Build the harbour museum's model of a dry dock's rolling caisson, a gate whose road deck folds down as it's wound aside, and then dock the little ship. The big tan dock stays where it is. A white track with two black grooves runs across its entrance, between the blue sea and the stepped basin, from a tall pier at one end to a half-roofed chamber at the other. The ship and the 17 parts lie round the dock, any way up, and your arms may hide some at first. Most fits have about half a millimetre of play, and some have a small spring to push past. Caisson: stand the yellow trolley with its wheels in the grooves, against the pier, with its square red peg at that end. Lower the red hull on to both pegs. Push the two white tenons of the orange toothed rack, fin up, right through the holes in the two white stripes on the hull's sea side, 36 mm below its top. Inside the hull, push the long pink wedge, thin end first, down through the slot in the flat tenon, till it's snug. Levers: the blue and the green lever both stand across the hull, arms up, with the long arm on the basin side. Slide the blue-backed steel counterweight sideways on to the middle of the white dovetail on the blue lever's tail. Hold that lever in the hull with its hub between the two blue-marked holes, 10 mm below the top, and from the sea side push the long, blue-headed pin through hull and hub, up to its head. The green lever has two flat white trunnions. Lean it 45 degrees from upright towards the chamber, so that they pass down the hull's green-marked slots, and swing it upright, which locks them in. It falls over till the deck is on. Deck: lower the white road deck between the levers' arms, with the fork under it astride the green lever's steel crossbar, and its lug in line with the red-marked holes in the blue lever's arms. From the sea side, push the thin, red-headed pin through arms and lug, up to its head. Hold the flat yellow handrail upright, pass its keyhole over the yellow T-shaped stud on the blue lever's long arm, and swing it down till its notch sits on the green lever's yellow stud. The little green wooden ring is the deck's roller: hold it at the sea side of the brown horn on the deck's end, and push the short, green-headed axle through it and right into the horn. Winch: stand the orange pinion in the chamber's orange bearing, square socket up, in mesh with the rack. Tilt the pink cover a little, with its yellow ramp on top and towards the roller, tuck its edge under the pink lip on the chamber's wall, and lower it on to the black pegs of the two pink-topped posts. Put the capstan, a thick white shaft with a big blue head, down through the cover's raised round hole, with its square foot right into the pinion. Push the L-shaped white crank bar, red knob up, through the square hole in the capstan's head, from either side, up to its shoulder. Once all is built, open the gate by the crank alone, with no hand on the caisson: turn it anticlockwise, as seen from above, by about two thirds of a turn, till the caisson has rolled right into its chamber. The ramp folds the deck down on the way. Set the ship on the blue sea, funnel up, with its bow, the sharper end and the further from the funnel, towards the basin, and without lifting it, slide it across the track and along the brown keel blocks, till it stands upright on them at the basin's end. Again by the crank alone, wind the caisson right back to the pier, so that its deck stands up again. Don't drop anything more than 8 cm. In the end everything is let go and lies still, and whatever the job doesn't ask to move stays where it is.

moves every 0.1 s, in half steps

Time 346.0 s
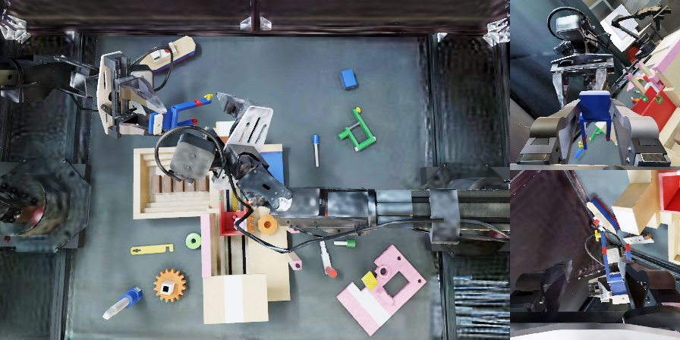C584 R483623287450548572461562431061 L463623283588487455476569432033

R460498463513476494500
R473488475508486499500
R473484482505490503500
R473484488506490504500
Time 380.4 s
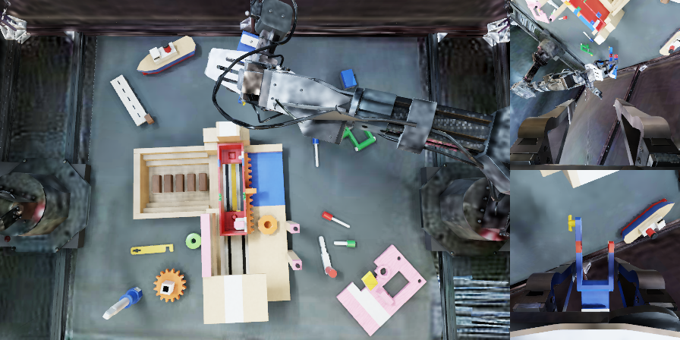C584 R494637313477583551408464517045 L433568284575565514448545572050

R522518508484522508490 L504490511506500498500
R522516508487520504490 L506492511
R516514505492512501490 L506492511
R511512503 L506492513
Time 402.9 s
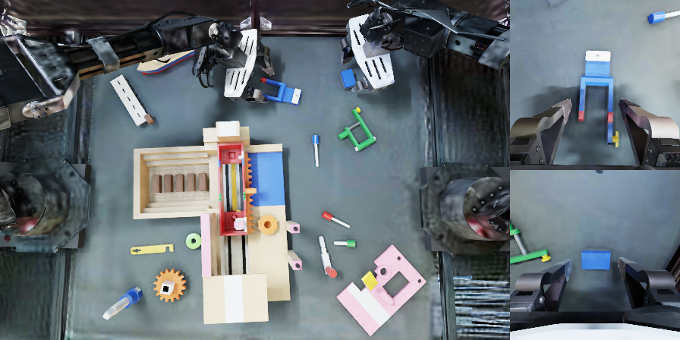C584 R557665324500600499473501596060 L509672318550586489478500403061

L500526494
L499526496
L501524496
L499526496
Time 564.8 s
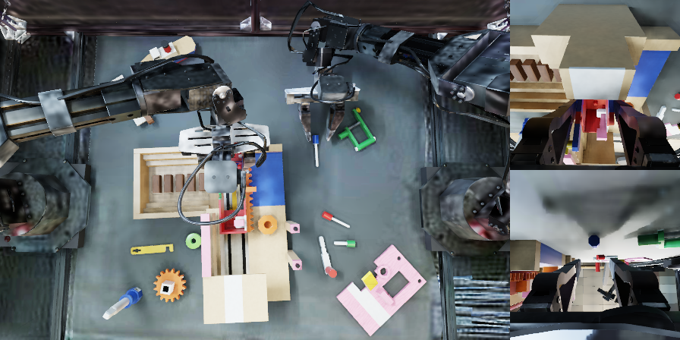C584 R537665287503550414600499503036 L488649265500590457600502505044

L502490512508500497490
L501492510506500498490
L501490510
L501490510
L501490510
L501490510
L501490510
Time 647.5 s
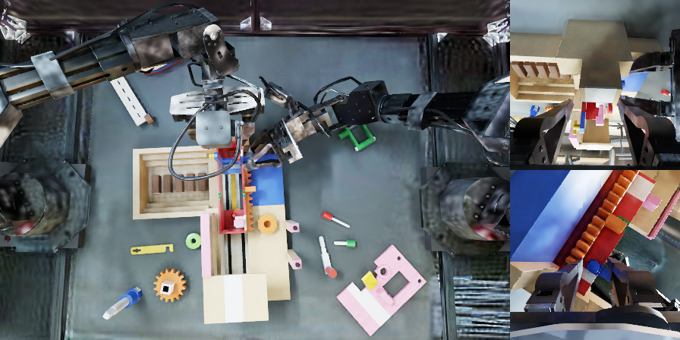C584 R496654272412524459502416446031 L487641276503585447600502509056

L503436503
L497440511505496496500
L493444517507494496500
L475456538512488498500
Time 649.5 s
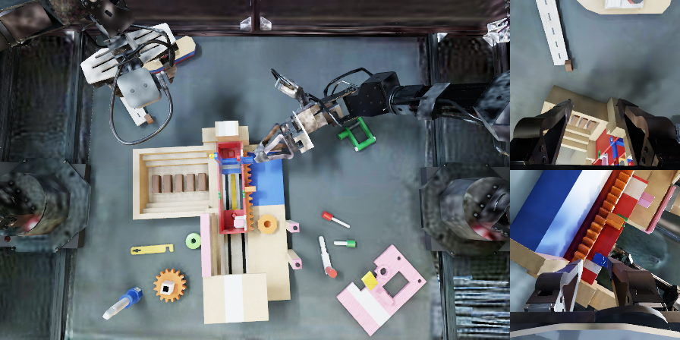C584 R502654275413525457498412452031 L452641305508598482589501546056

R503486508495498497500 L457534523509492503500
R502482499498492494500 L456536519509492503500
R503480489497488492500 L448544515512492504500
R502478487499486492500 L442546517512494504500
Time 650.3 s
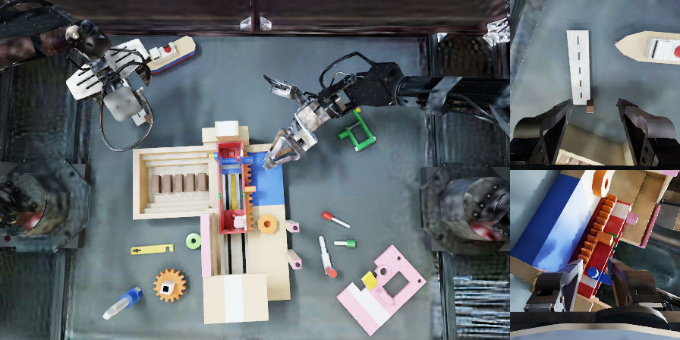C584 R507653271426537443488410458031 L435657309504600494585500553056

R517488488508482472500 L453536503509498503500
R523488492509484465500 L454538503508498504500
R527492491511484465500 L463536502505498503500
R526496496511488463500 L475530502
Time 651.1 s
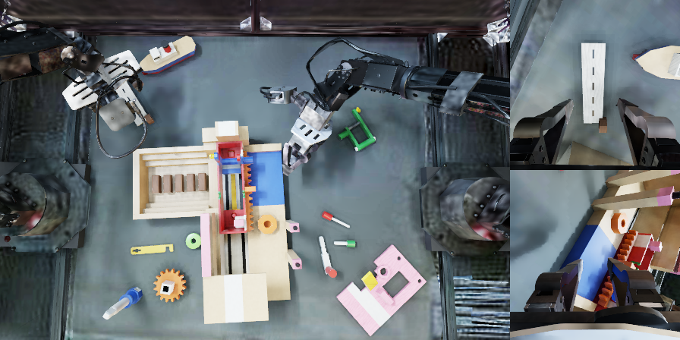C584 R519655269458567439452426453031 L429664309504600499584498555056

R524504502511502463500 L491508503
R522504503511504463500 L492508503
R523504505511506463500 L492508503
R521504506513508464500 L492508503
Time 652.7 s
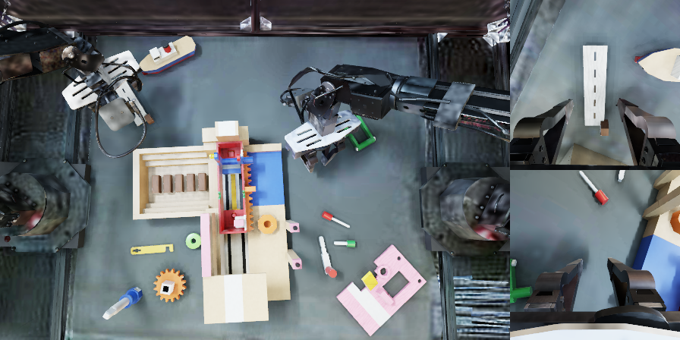C584 R534662271503589454411482459031 L428665309503600498584499555056

R489496504
R488496502
R488498502
R488498502
R488498502
R488498502
R488498502
R488498502
R490498501
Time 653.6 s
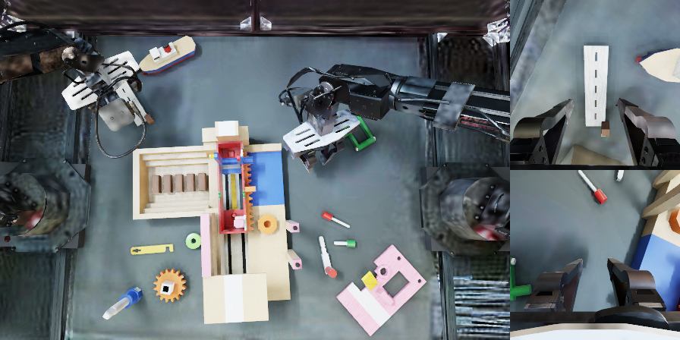C584 R534661271503589455411482459031 L428665309502600498584499555056

R494500502
hold
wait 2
R510506505506508487500
R520508508513514475500
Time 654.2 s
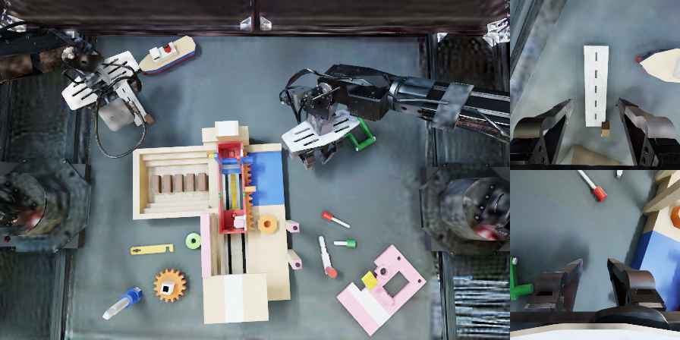C584 R534662272505590458409487461031 L428665309502600498584499555056

R526510508517516469500
R528510509518518466500
R528510514521518468500
R528508516521518468500
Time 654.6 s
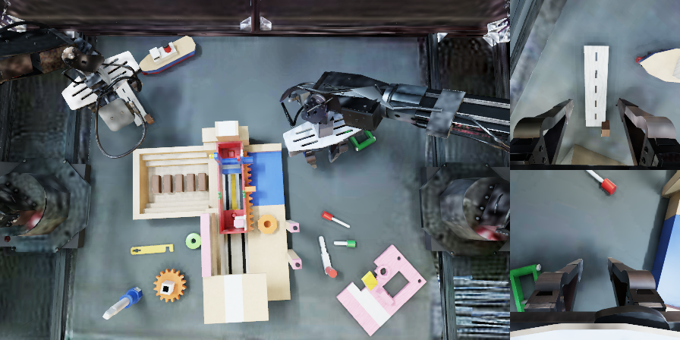C584 R539664274519592467404510473031 L428665309502600498584499555056

R527506518523520469500
R525504519526520470500
R524502521527518474500
R523500520529518473500
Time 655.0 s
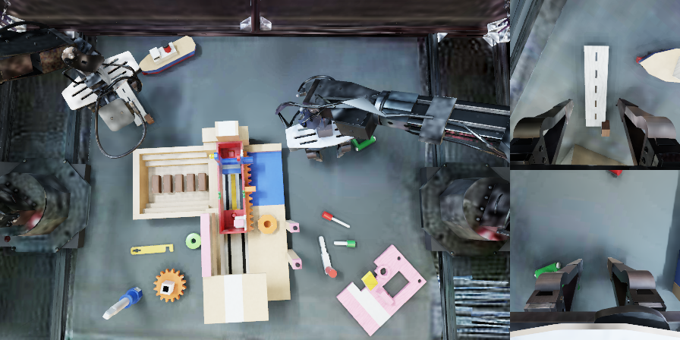C584 R543664277531592478405530489031 L428665309502600498584499555056

R522500522530520475500
R519498525532520477500
R517496526533518478500
R519496525533520478500
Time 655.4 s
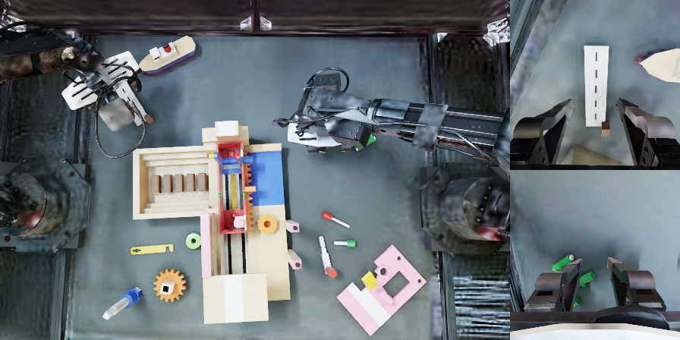C584 R545664281542590491410542509032 L428665309502600498584499555056

R519496525533520480500
R516494524536520482500
R516494522536518482500
R515494520536518482500
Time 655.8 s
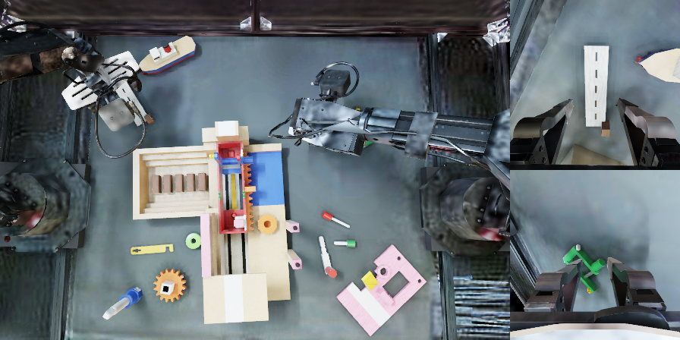C584 R548663285551586504417547530032 L428665309502600498584499555056

R515492518537520483500
R516492518537520485500
R515492518539518485500
R514490516540518487500
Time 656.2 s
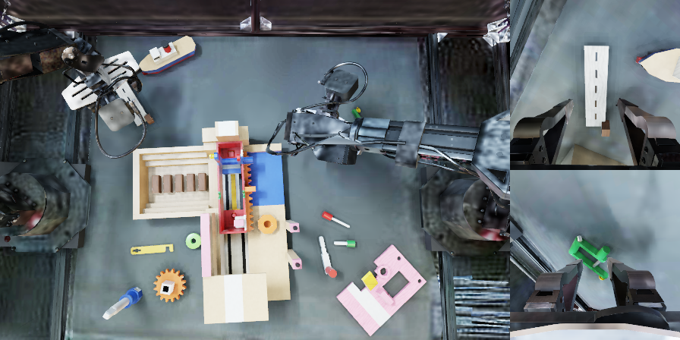C584 R550662288559579516426544551032 L428665309502600498584499555056

R511490515540516489500
R511490513540516489500
R510490511540516489500
R510490511541516490500
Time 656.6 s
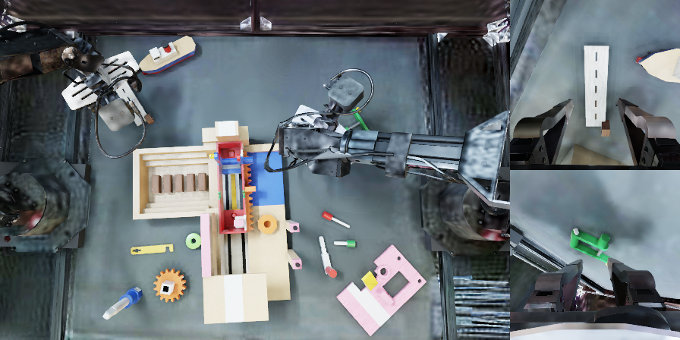C584 R551661290565571528435533569032 L428665309502600498584499555056

R511490509541516490500
R513492506539516491500
R512492504537516492500
R511492503535514492500
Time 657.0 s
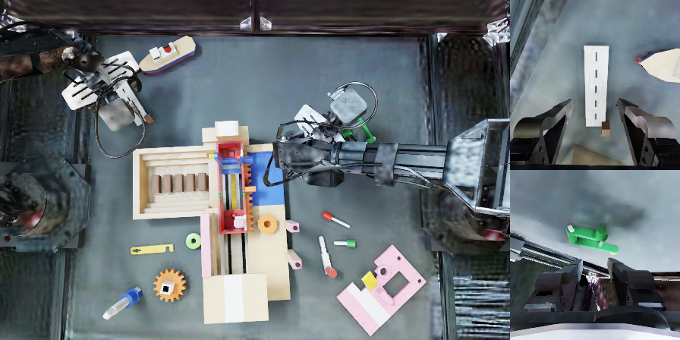C584 R552660290571561536444517581032 L428665309502600498584499555056

R509492503534512493500
R509494501530510494500
R509498501526508496500
R509498501521506495500
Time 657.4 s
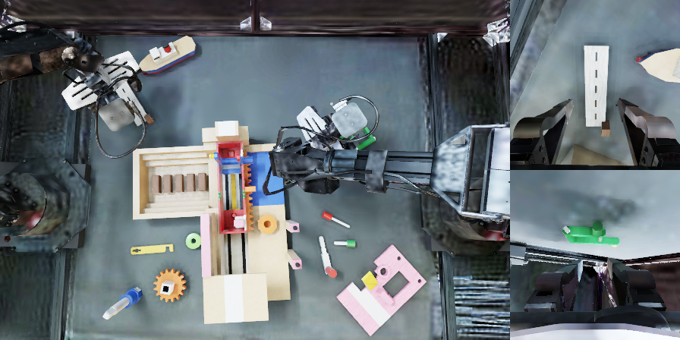C584 R553660290574554540450504587032 L428665309502600498584499555056

R507506502515502495500
R507510502509500495500
R505512503505500496500
R505510503
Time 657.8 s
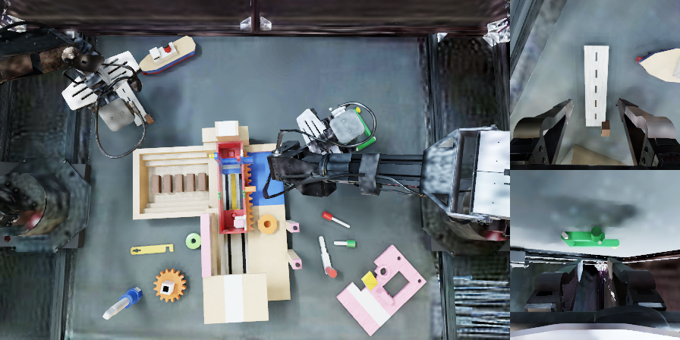C584 R554662290575551542451501587032 L428665309502600498584499555056

R503510501
R503512501
R503508501
R503502501
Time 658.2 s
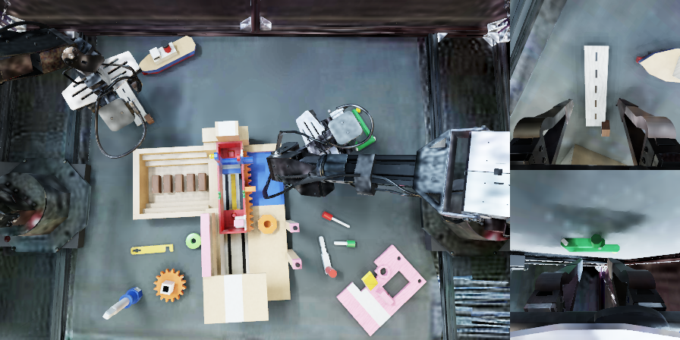C584 R554664290575551542451501587032 L428665309502600498584499555056

R505498503
R504498501
R504496501
R505496503
R505496503
R504496501
R504496501
R504496501
R504496501
R504496501
R504496501
R504496501
R504498501
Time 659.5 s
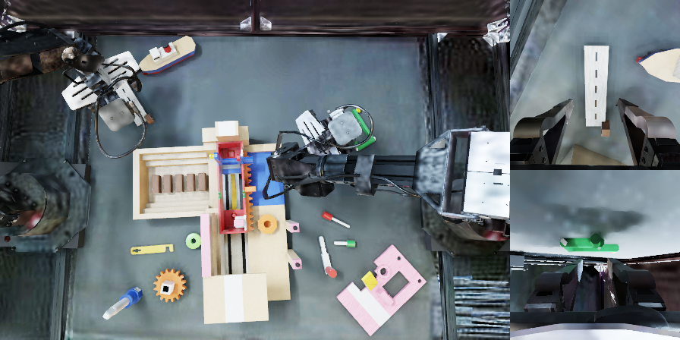C584 R553664290575550543451500587032 L428665309502600498584499555056

R504498501
R504506501
R504514501
R504520501
R504524501
R504524501
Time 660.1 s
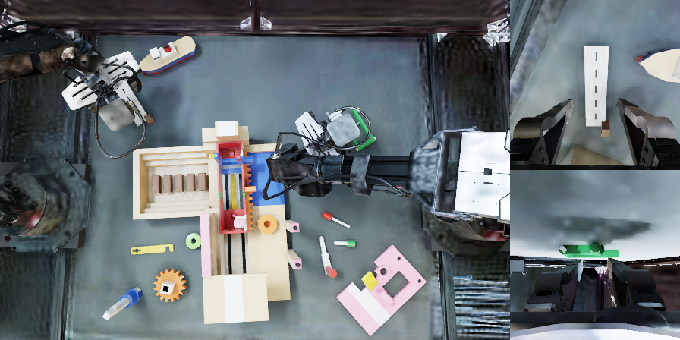C584 R554667291575550543451500587032 L428665309502600498584499555056

R504522501
R503516501
R503514501
R502514499
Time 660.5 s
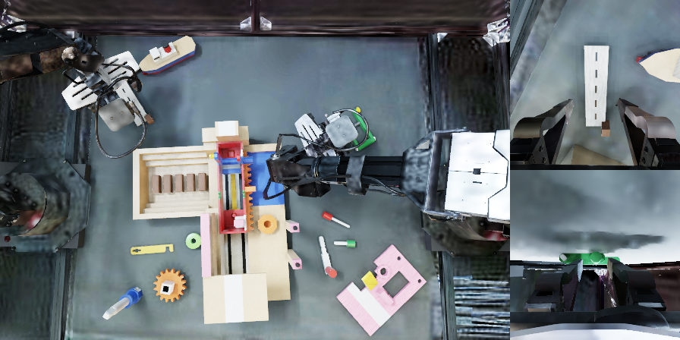C584 R554670291576550543451500587032 L428665309502600498584499555056

R502514499
R502512499
R500512500
R500510500
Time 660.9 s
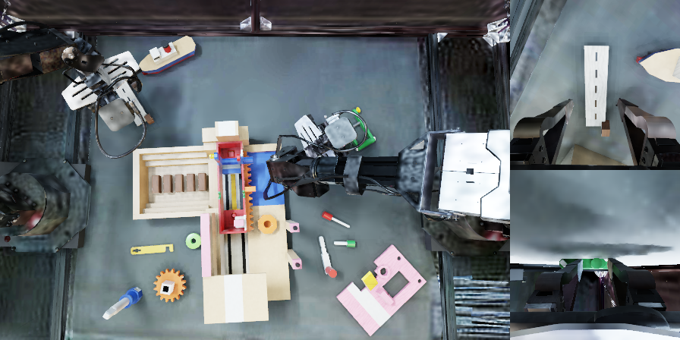C584 R554672290576549543451500587032 L428665309502600498584499555056

R500506500
hold
hold
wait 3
R500502500501500502468
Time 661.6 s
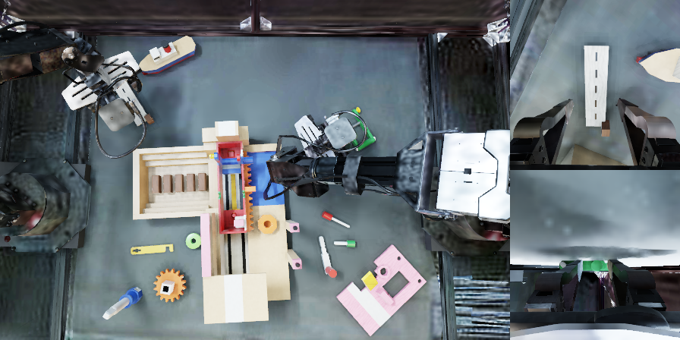C584 R554673290576550543451500587025 L428665309502600498584499555056

R500502500501500502468
R500500500500500500482
R500500500500500500488
R500500500500500500488
R500500500500500500488
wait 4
R500490500
R500484500
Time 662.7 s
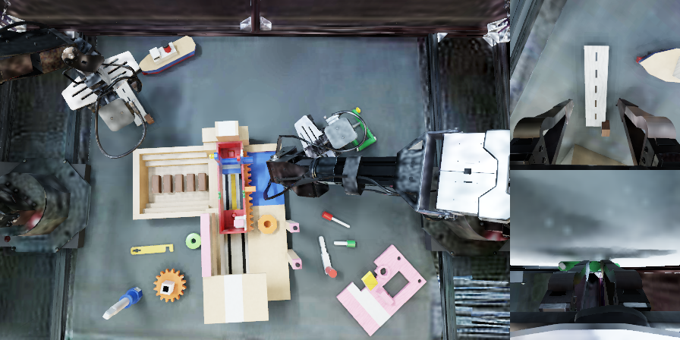C584 R554673291576550543451500587013 L428665309502600498584499555056

R500476500
R500468500
R500464500
R502464499
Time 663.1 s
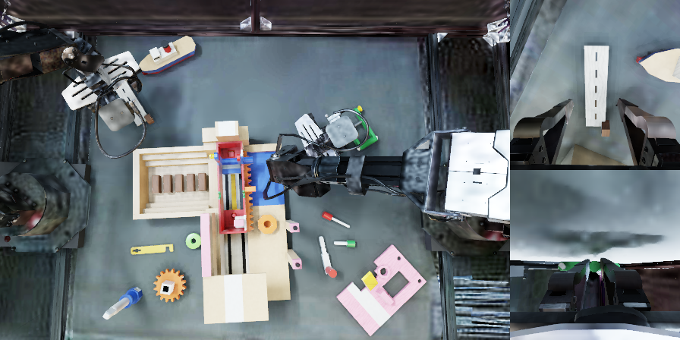C584 R554669290576550543451499587013 L428665309502600498584499555056

R502458499
R504452501
R504452501
R506452500
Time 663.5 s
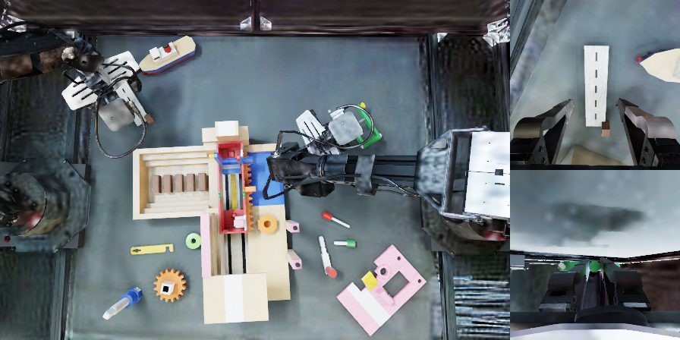C584 R554664290575550543451499587013 L428665309502600498584499555056

R506458500
R504466501
R504478501
R504484501
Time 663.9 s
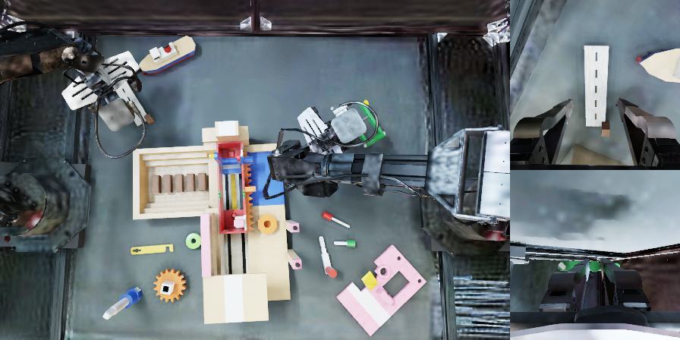C584 R554659290576550542451499587013 L428665309502600498584499555056

R503488501
R503488501
R503488501
R503488501
R503490501
R503490501
R504492501
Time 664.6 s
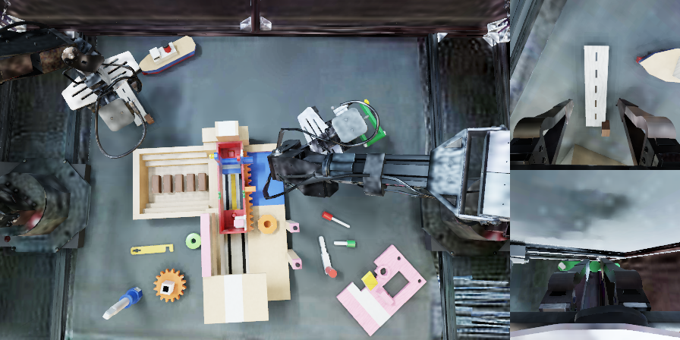C584 R554659290575550543451499587013 L428665309502600498584499555056

R504494501
R503494501
R504494501
R504494501
R504494501
R504494501
R504494501
R504496501
hold
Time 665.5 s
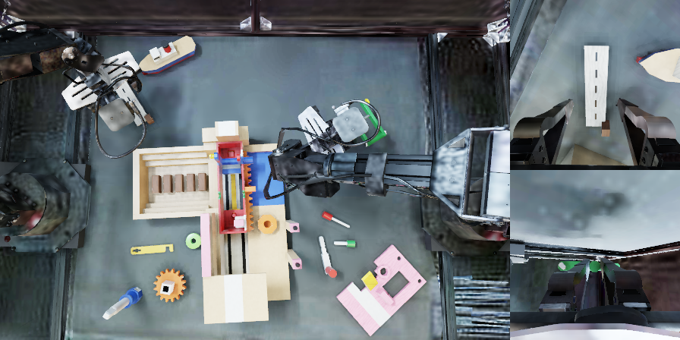C584 R554658290575550543451499587013 L428665309502600498584499555056

hold
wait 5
R490484501503500508490
R480466504503500516490
R466440507505500528490
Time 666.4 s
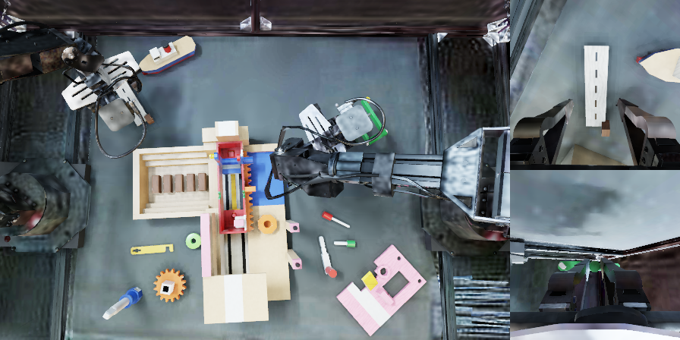C584 R553654291573553543451496587013 L428665309502600498584499555056

R456422508508500537490
R453408505502498544490
R454404501496496546490
R459428491485490537490
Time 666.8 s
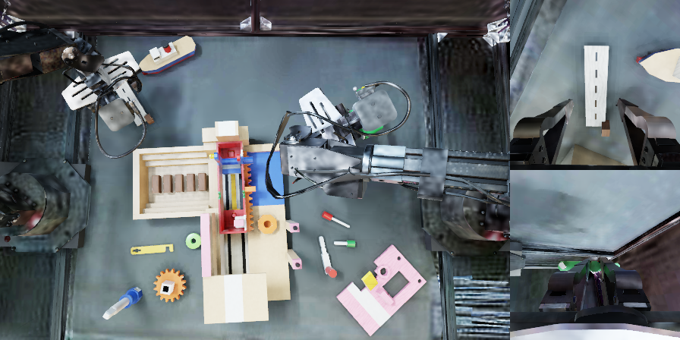C584 R546639291558568544451486586013 L428665309502600498584499555056

R463452485476484529490
R468480479468480519490
R471498478465478514490
R471506476466476511490
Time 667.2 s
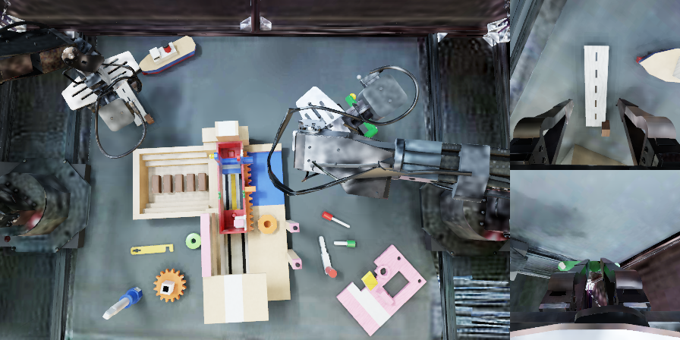C584 R543636287547580537442496582013 L428665309502600498584499555056

R468506475467476513490
R468504473467474513490
R468504473467474513490
R468502475469474515490
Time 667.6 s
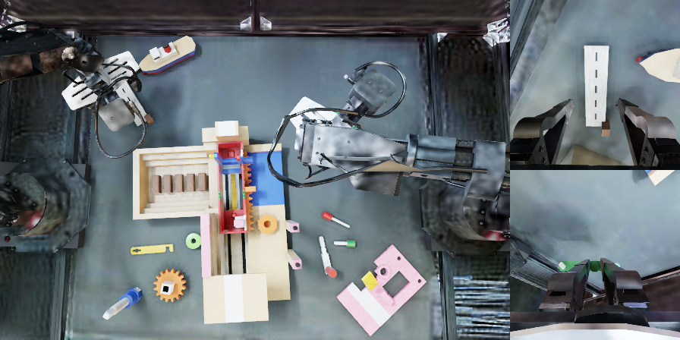C584 R539638281537590524428511568013 L428665309502600498584499555056

R466500474470474517490
R465496472472474518490
R463494472473472520490
R463492470473472522490
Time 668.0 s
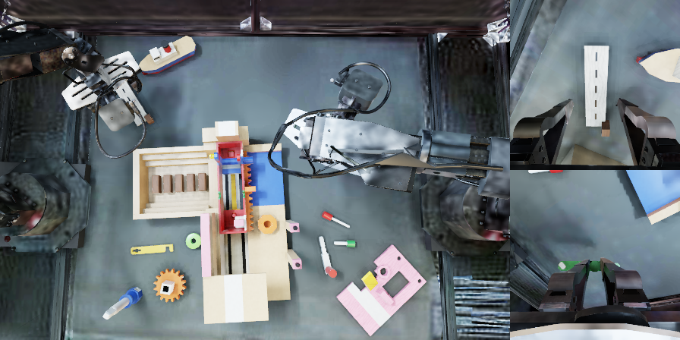C584 R535638275526596513415516551013 L428665309502600498584499555056

R463492472473472522490
R463490470473472522490
R463490470476472523490
R461486471477472525490
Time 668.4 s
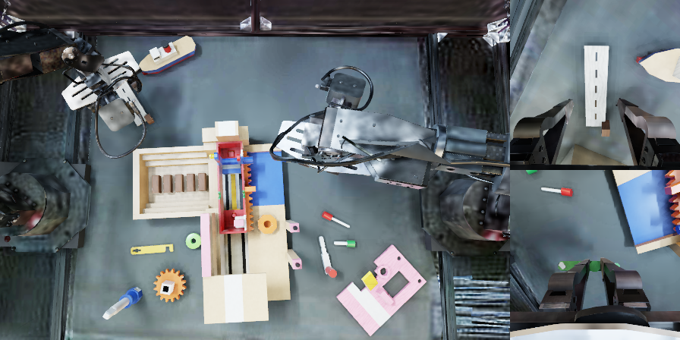C584 R530636269513599501406512531013 L428665309502600498584499555056

R461482471479470526490
R461480471479470526490
R461478471480472528490
R459476474482472529490
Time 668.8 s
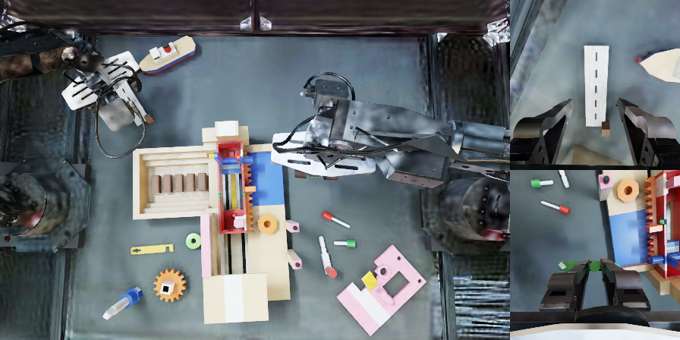C584 R525633263500599490401501510013 L428665309502600498584499555056

R459474474483472531490
R459472474486472532490
R458468476486474532490
R460466475486474534490
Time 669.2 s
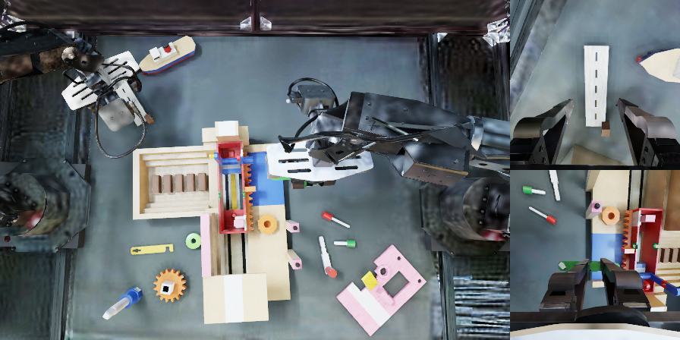C584 R520629259488597481401486494013 L428665309502600498584499555056

R459464478488474534490
R459460480489476537490
R459458480491476537490
R468470487494486525490
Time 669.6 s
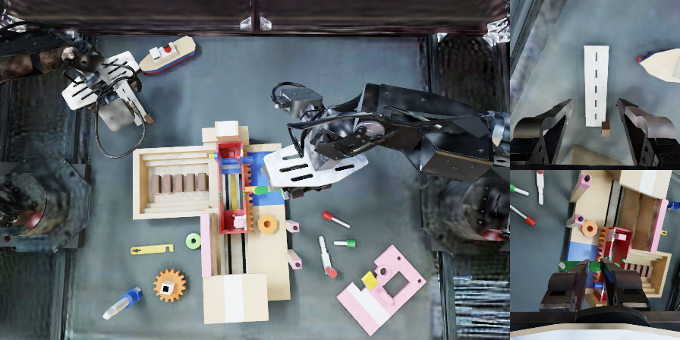C584 R515622254472591471409465477013 L428665309502600498584499555056

R480486496496496512490
R486494503498502507490
R486494503497502505490
R488494502
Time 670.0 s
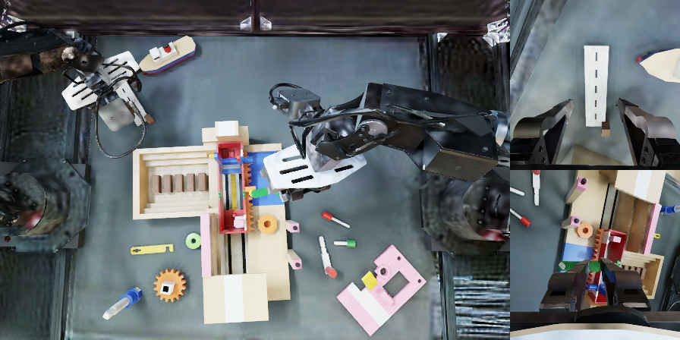C584 R514621254470591470410463476013 L428665309502600498584499555056

R489496504
R487496504
R487496504
R489496504
R489496504
R489496504
R489496504
R489496504
R489498504
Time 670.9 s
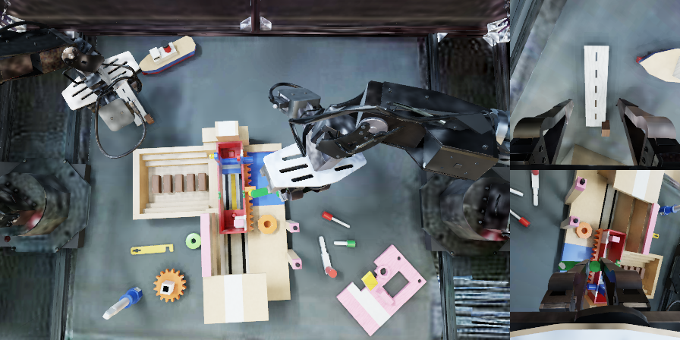C584 R514621254470590469411462477013 L428665309502600498584499555056

R491498503
R492498501
R492498501
R492498503
R492498503
R492498501
R492498501
R494500502
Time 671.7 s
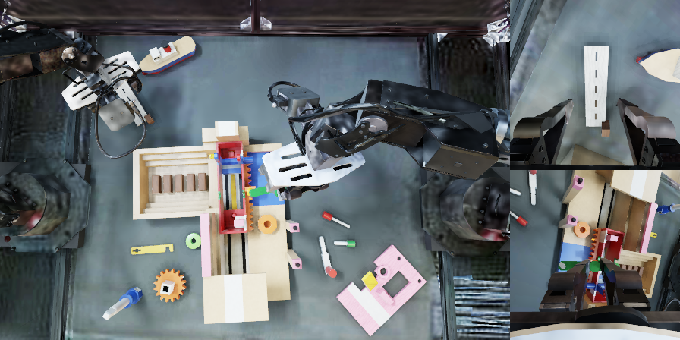C584 R513621254469590469411461477013 L428665309502600498584499555056

R496502501
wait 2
R487484494500490513490
R478470486498482526490
R475456481497478535490
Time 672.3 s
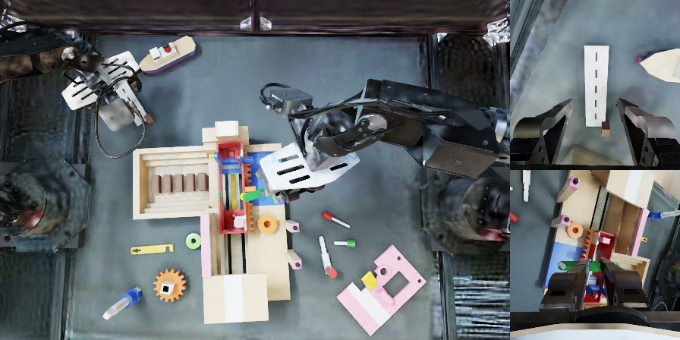C584 R510619252463586466417453470013 L428665309502600498584499555056

R475446481498478539490
R477438482501478540490
R477438482501480540490
R478438484503482541490
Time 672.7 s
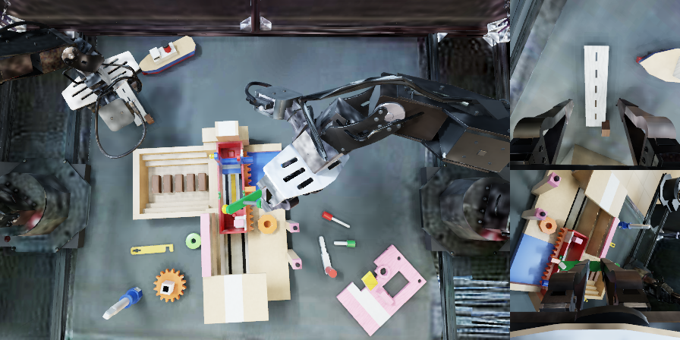C584 R505610250450576460435436460013 L428665309502600498584499555056

R481434487504482543490
R484432489506484542490
R485432488505486540490
R486432490505488540490
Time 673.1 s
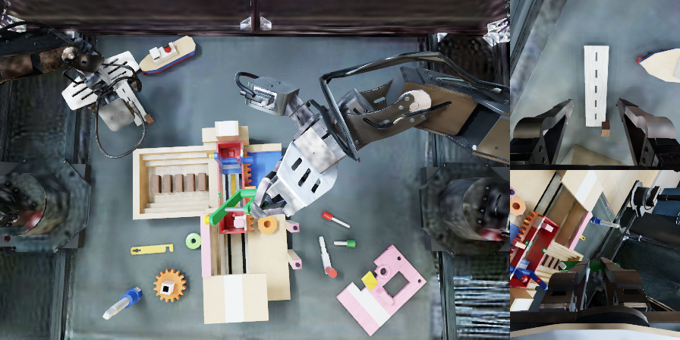C584 R501600248438565457455425452013 L428665309502600498584499555056

R487430492508488542490
R488432496508488544490
R491434497510490543490
R488462496507490540490
